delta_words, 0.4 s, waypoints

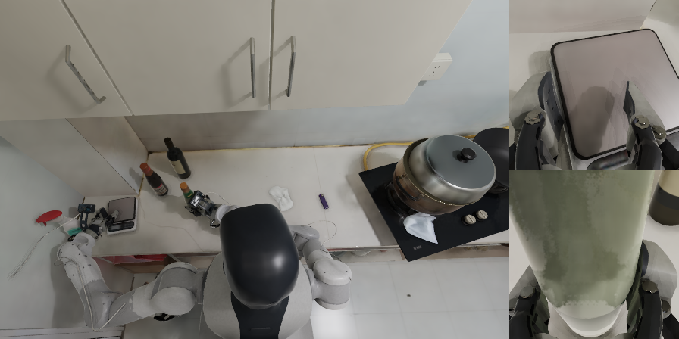R -323 1132 490, -87 22 44, 45 0 89, 68. L -706 1171 458, 15 43 89, 98 -15 -9, 57. Camera 1220, -2 86 50, 100 2 0

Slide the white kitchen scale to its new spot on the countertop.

R right 48 up 38 away 5 tipaway 1 cw 1 close 41 L right 44 away 5 cw 8 close 1
